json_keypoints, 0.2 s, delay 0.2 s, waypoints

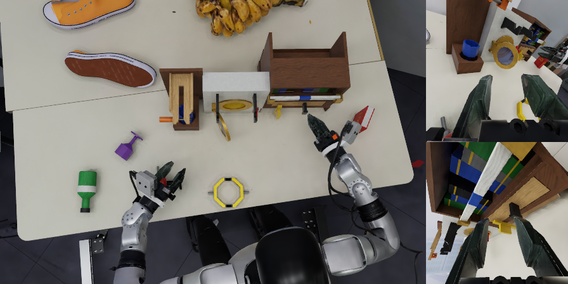R 339 -208 123, 95 20 -25, -10 -54 -84, 35. L 284 183 130, 66 -73 -16, -63 -66 42, 41. Camera 140 118 1106, 19 -4 -98, -21 -98 0
{"right": {"points": [224.7, -231.4, 152.5, 341.4, -192.8, 145.8, 335.7, -222.4, 100.0]}, "left": {"points": [204.1, 270.8, 148.8, 264.7, 163.0, 142.8, 302.8, 202.9, 117.5]}}

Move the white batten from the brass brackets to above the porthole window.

{"right": {"points": [218.3, -225.1, 149.4, 338.3, -199.3, 160.9, 333.6, -214.0, 107.2]}, "left": {"points": [204.6, 271.5, 149.1, 264.1, 163.0, 143.0, 302.9, 203.1, 117.2]}}
